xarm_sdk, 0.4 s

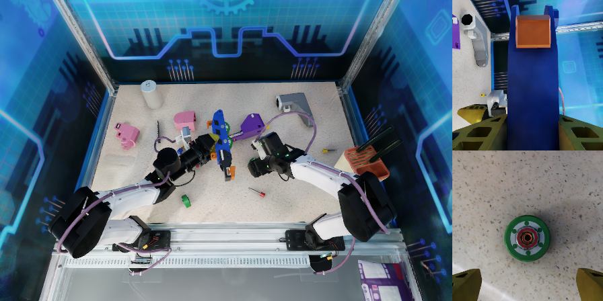R 278 -130 70, 42 25 -87, 50 -86 -1, 69. L 280 35 237, 64 -77 2, -8 -4 100, 33. Camera -164 -8 951, 49 1 -87, 0 -100 -2
right.set_servo_cartesian([277.6, -130.1, 70.1, -179.6, -29.6, 30.1])
right.set_gripper_position(632)
left.set_servo_cartesian([280.1, 35.3, 236.6, 88.7, -5.2, 39.8])
left.set_gripper_position(297)

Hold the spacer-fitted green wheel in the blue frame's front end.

right.set_servo_cartesian([280.7, -127.7, 69.1, -180.6, -35.0, 30.3])
right.set_gripper_position(648)
left.set_servo_cartesian([280.0, 35.3, 236.8, 88.7, -5.2, 39.7])
left.set_gripper_position(173)
